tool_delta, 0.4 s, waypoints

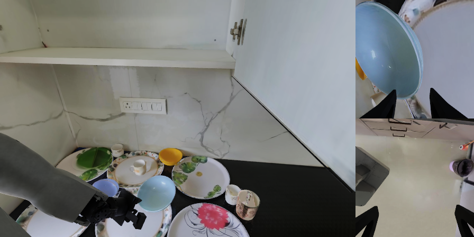R 403 227 -41, 20 96 18, 98 -18 -10, 90. L -160 627 457, 41 71 57, -41 70 -58, 39. Base. Head 45 28. Camera 715, 0 46 89, 100 0 0

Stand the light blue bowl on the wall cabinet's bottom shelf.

R500500500500500500499 L509510539498501500497 B500500500 E496500
